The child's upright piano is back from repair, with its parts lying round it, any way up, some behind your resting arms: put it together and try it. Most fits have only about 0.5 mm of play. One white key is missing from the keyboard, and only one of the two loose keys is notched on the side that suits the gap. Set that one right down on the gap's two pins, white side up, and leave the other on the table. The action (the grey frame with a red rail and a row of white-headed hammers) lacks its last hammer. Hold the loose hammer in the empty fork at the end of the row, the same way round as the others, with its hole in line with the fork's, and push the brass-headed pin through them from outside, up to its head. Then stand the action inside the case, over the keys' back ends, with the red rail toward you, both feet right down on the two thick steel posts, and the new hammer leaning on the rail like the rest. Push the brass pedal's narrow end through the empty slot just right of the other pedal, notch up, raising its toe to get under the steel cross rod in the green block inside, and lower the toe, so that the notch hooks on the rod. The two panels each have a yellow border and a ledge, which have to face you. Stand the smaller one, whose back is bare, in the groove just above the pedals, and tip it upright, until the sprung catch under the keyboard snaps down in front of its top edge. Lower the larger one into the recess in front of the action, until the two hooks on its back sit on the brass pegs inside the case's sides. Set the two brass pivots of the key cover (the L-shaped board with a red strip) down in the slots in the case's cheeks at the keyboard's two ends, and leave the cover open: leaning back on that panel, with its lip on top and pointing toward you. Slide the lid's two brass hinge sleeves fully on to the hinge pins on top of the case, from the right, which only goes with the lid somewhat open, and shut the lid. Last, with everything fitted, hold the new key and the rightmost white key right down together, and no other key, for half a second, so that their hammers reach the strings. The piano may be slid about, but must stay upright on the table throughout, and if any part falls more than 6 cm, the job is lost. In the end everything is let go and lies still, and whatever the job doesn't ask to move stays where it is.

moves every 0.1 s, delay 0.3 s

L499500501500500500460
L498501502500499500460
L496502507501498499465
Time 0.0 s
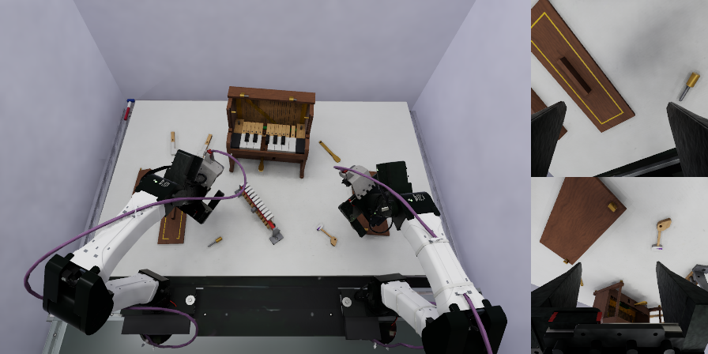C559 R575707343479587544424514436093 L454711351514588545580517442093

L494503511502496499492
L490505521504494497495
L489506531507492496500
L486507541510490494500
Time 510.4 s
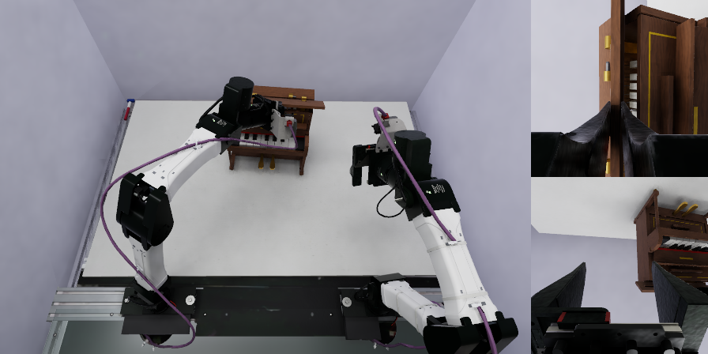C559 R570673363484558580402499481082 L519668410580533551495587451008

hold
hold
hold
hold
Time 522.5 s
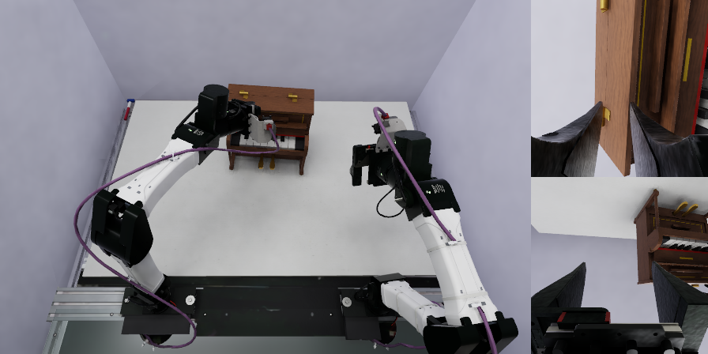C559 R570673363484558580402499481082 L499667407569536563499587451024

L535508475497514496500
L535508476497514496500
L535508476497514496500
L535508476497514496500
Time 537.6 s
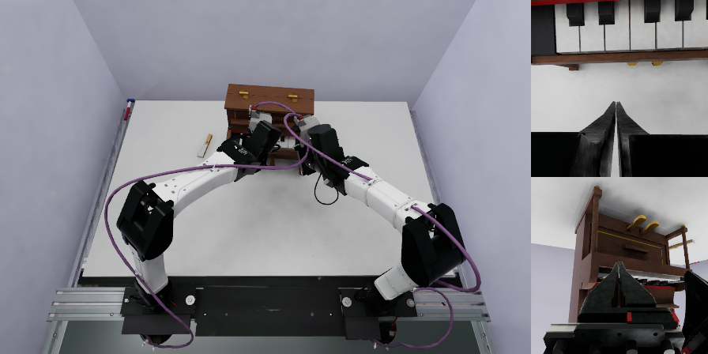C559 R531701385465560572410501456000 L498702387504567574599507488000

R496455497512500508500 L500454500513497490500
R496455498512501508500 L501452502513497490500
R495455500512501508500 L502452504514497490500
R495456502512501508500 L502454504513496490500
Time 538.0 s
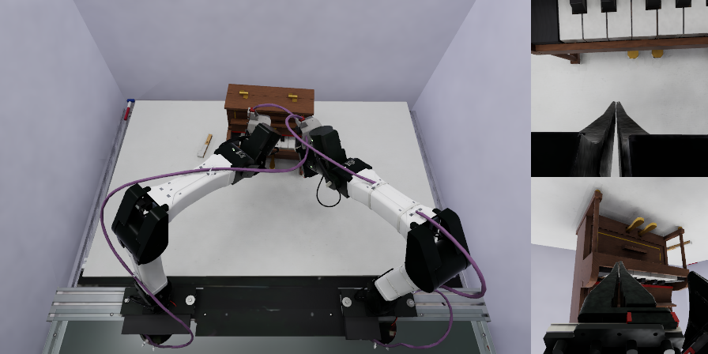C559 R532700383465561571410501455000 L497702384505567574599507488000

R494459504512500507500 L503456505513496490500
R494460505512500507500 L503456507513496490500
R494459506512500507500 L503456508514496490500
R494459506512500508500 L503455509514497490500
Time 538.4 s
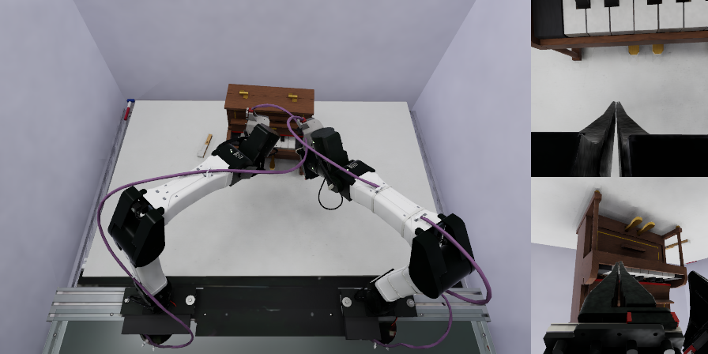C559 R532698381465561571410500456000 L496700383505567574599506488000

R494459506512500508500 L503455509514497490500
R494461507512500507500 L504458509513497490500
R494469507510500506500 L505466509511497492500
R494480507506500504500 L506479508508498494500
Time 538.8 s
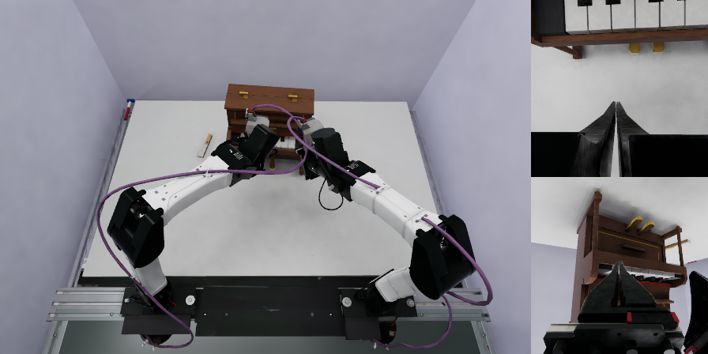C559 R532697380465560572410500456000 L496699382505566575599506488000

R496490506503500502500 L506490507504500497500
R497494505 L505495505502500498500
R498497504 L504497504
R499500502 L503499503
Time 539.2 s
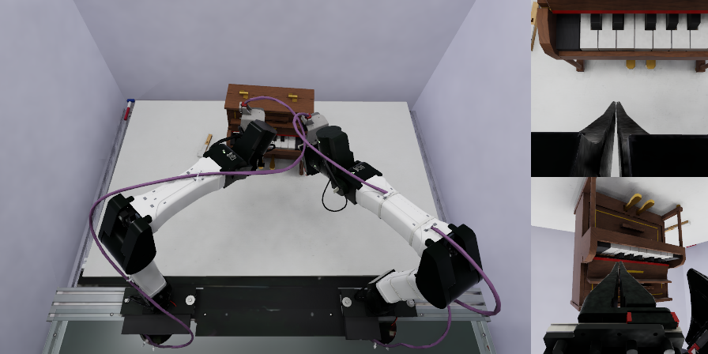C559 R531690381462552577410500456000 L496690384507559581600501491000

R500503501 L502502502
R500505500 L500505500
R500505500 L500507500
R500504500 L500507500
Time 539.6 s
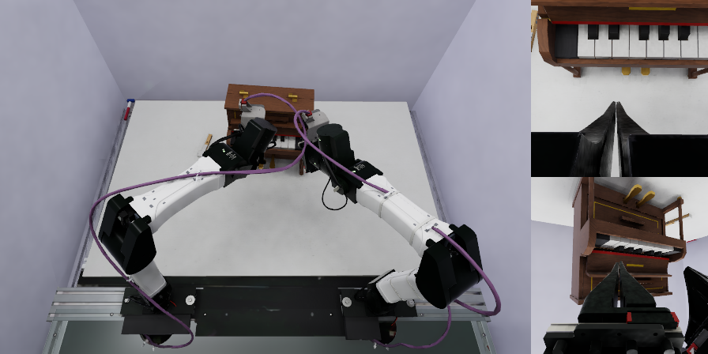C559 R530687382461550578410499456000 L497688385508556582600498491000

R500503500 L500507500
L500506500
L500505499
L499503499
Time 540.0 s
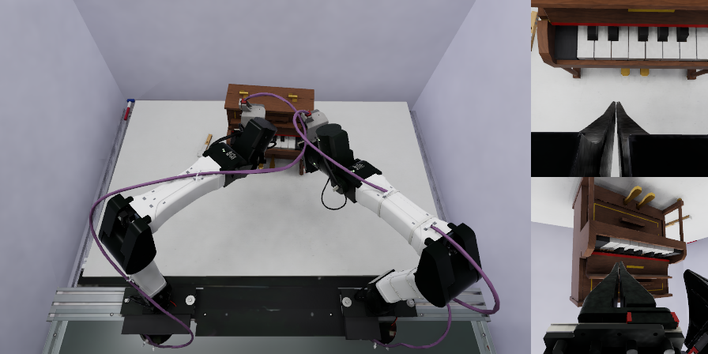C559 R530688382462550577410499456000 L497688385508556582600498491000

L499501499
L499501499
L499501499
hold
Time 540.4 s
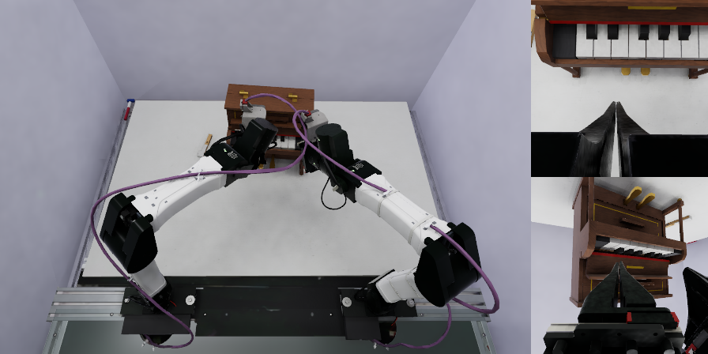C559 R530688383462550577410500456000 L497689385508557582600499491000

hold
R501501499500500500540 L499501499500501500540
R501501499500500500540 L499501499500501500540
R501501499500500500540 L499501499500501500540
R501501499500500500532 L499501499500501500532
R501501499500500500528 L499501499500500500529
R501501499500500500516 L499501499500500500518
hold
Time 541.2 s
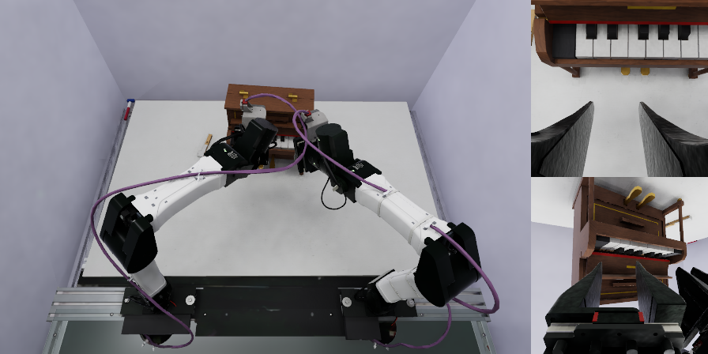C559 R530688383462550577410500456047 L497689385508557582600499491046

hold
hold
L500497500
L500497500
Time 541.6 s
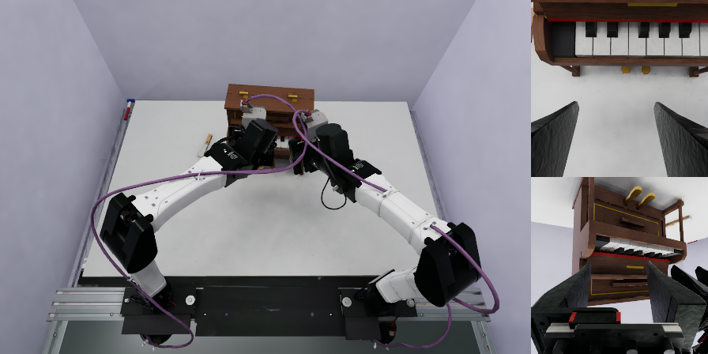C559 R530688383462550577410500456069 L497690385508558581600499491069

L500497500
L500497501
L500497501
L500497500
L500497500
L500498500
L499498500
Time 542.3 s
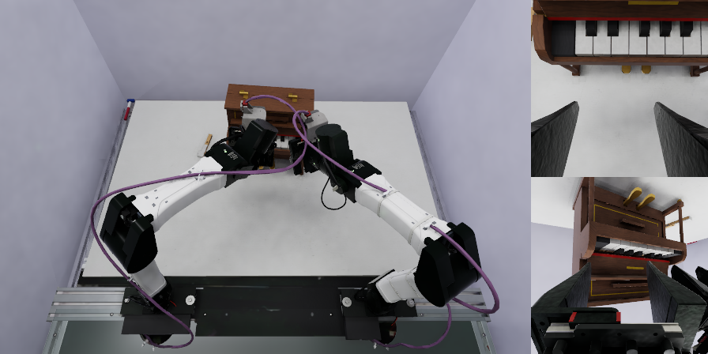C559 R530689382462551577410500456069 L497690385508558581600499491069

L499498500
hold
hold
hold
hold
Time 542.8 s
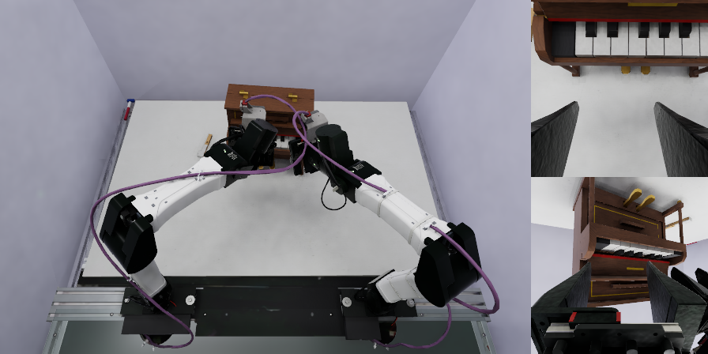C559 R530689382462551577410500456069 L497690385508557582600499491069

hold
hold
hold
hold
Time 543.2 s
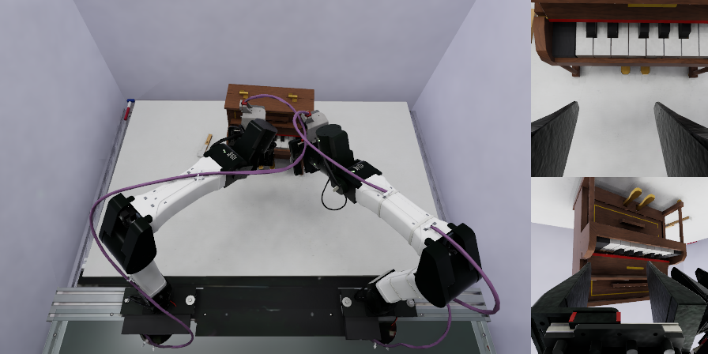C559 R531688382462551577410500456069 L497689385508557582600499491069

hold
hold
hold
hold
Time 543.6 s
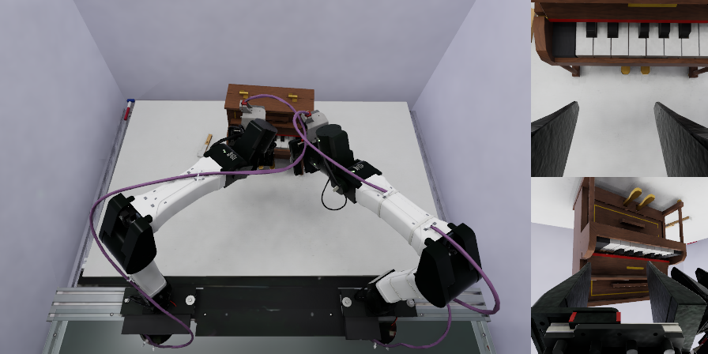C559 R531688382462551577410500456069 L497689385508557582600499491069

hold
hold
hold
hold
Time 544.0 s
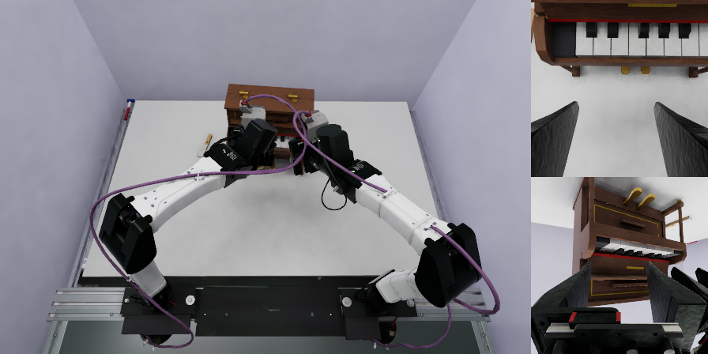C559 R530688382462550577410500456069 L497689385508557582600499491069

done
